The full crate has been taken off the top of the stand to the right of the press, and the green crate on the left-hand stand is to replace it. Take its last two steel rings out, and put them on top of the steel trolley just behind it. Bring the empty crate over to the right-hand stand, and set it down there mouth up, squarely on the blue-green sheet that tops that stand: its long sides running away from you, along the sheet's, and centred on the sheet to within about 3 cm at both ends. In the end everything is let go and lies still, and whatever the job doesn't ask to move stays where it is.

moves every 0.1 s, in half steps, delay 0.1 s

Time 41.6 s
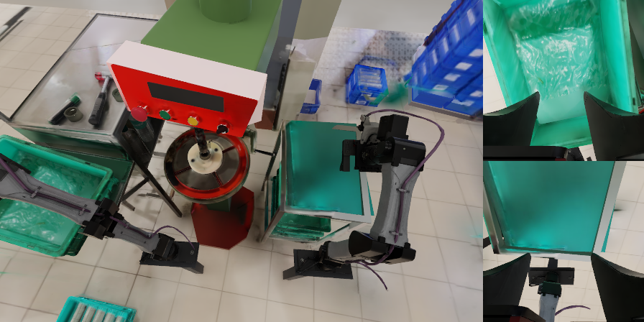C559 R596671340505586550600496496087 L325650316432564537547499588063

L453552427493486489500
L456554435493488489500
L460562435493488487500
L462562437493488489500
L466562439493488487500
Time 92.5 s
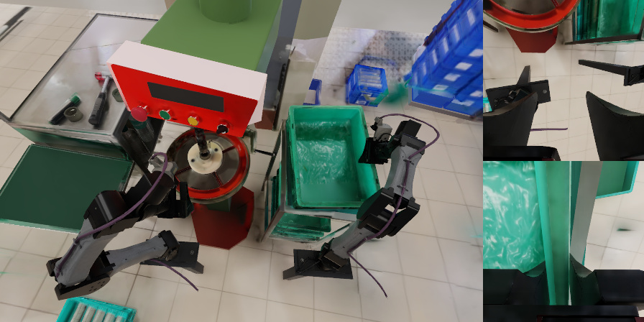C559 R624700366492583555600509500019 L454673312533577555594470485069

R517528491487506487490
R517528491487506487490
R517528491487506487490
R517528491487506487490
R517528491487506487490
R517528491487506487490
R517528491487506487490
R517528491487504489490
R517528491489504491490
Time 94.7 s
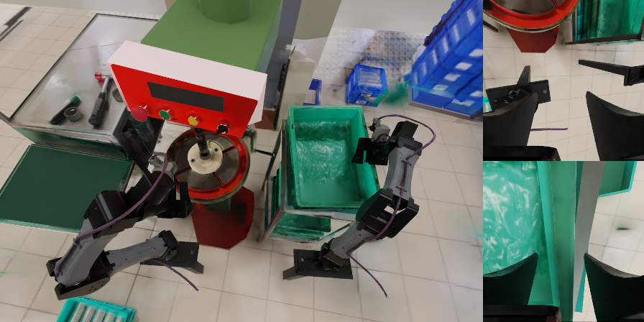C559 R623701366494584555600508499072 L454673312533577555594470485069

R544538477478498476500
R544538477478498476500
R544538477480498477500
R545506463478498476500
R544476449478498476500
R548442443482498475500
R558418452492496469500
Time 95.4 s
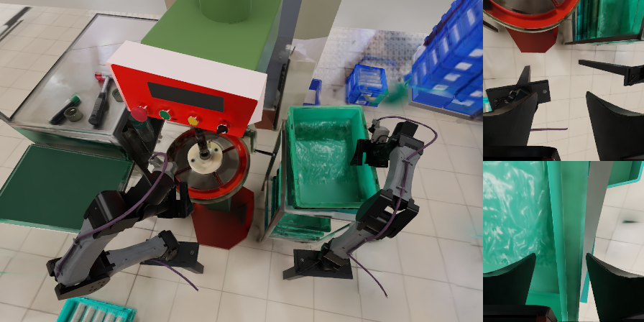C559 R620697361490586549599512499072 L454673312533577555594470485069

R553410454498498466500
R545408455505500464500
R527400460515504463500
R515390463523508460500
R505386464527512460500
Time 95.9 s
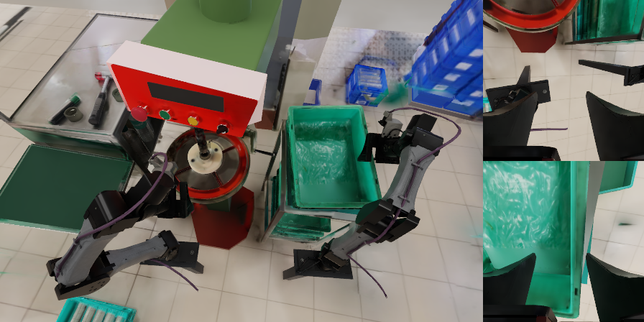C559 R619681357493582556600510498072 L454673312533577555594470485069

R502388470529516462500
R498394474527516464500
R498398476527520464500
R498398476527522464500
R502396474527526464500
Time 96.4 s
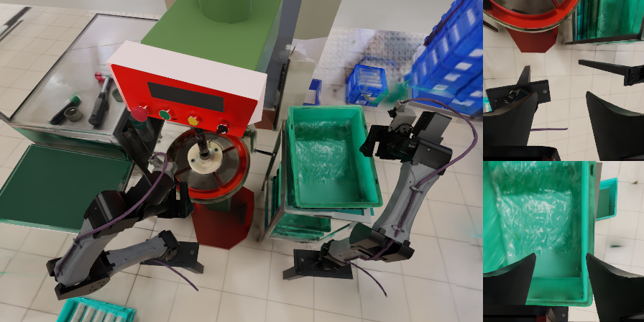C559 R609658355501564577600503496072 L454673312533577555594470485069

R524430478516526467500
R543466481504526470500
R557496486494526472500
R559504492490522471500
R559504492490520471500
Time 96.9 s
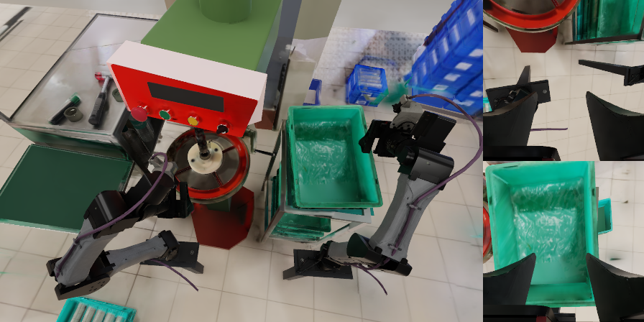C559 R603646353505553584600502493072 L454673312533577555594470485069

R559504492490520471500
R559504492490520471500
R559504492490520471500
R559504492490520471500
R559504492490518471500
R555506492490518473500
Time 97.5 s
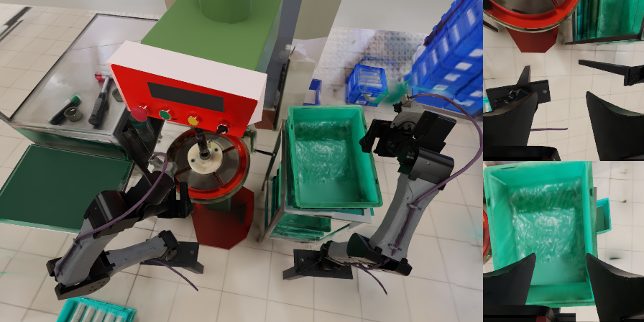C559 R604646353507553584600501491072 L454673312533577555594470485069

R553508492490516473500
R553508492490516473500
R553508492490516473500
R553508492490516473500
R553508492490516473500
R551508492490516475500
R551508492490516475500
R549506493492516477500
R545506493492516477500
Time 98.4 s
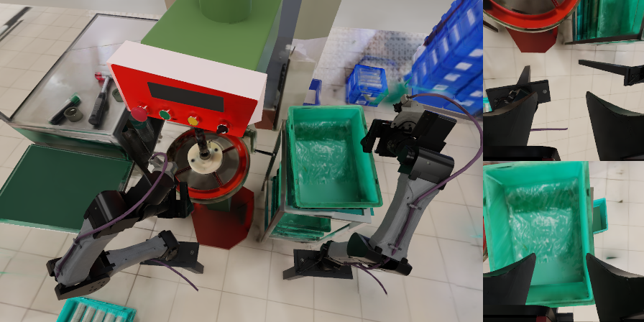C559 R605646353509553584600499490072 L454673312533577555594470485069

R545506491491516479500
R545506491491516479500
R543506493491514479500
R543506493491514479500
R543506493491514479500
R543504493493514479500
R543504493493514479500
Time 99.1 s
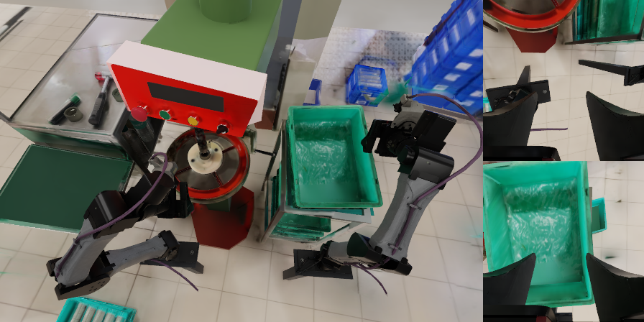C559 R606646353510554584599497490072 L454673312533577555594470485069

R539504493493514481500
R537504493493514483500
R535504492493514485500
R535504492495514486500
R533504492495514486500
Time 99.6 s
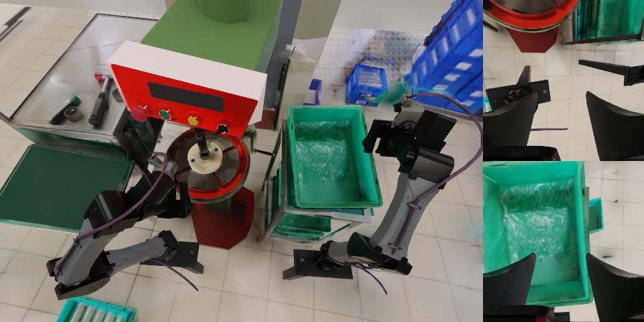C559 R606646353511554584599496490072 L454673312533577555594470485069

R533504492495514486500
R533504492493514485500
R533504492495512486500
R533504492495512486500
R533504492495512486500
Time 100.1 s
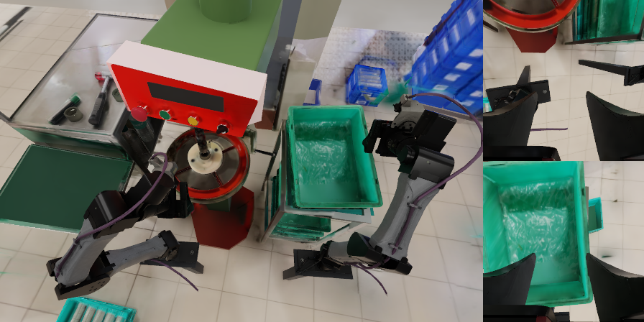C559 R607646353511554583599496489072 L454673312533577555594470485069

R533504492495512486500
R533504492495512486500
R531504492495512486500
R531504492495512488500
R533504492495514488500
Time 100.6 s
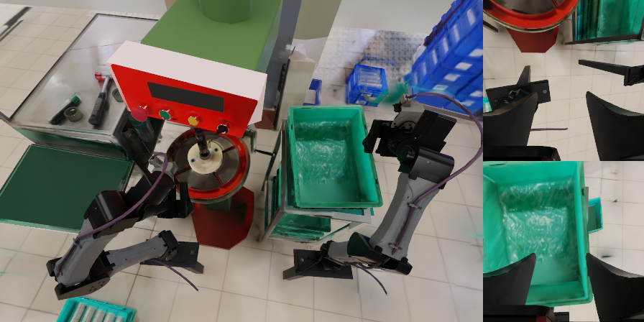C559 R607646353511554583599495489072 L454673312533577555594470485069

R533504492495512488500
R531504492495512488500
R530504494495512488500
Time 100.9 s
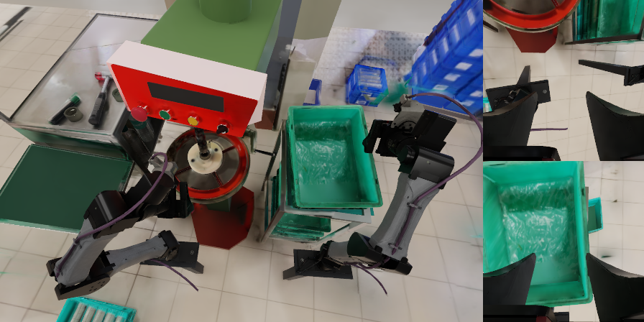C559 R607646353511554583599495489072 L454673312533577555594470485069

R530504494495512488500
R530504494495512488500
R530504494495512488500
R531504492495512488500
R533504492495512488500
done
